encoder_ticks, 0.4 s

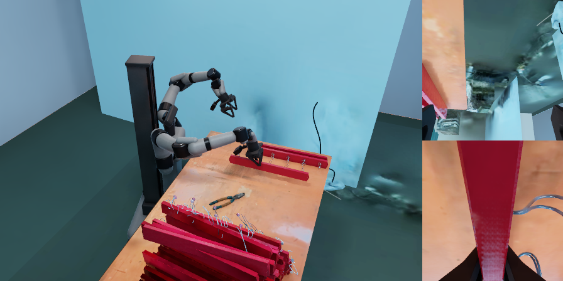R joints -102 49 -65 -70 -9 -60 -80, 533 -217 77, 36 -9 -93, 26 97 1, 14. L joints -115 79 -64 -109 -15 -66 -60, 380 178 141, 58 -7 -81, 12 99 0, 89. Torso joints 160. Base. Camera 455 -1728 1239, -9 82 -56, 99 11 0
886,2608,1309,1249,1947,1363,1142,14,738,2948,1314,805,1881,1297,1368,89,160,0,0,2048

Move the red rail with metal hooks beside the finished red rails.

903,2554,1336,1298,1934,1363,1125,0,738,2948,1314,805,1881,1297,1368,89,160,0,0,2048
